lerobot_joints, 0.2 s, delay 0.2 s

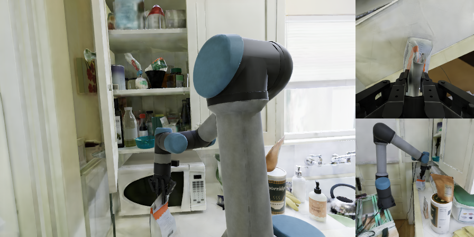R joints -185 -83 117 -118 -83 50, 466 126 174, -9 13 -99, -82 -57 0, 17. Camera -184 412 575, 86 -51 -8, -51 -86 -4
{"j1.pos": -184.8, "j2.pos": -82.9, "j3.pos": 116.6, "j4.pos": -117.6, "j5.pos": -82.9, "j6.pos": 50.0, "grip.pos": 20}

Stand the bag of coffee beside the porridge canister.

{"j1.pos": -190.1, "j2.pos": -86.2, "j3.pos": 118.4, "j4.pos": -113.2, "j5.pos": -89.7, "j6.pos": -1.2, "grip.pos": 0}
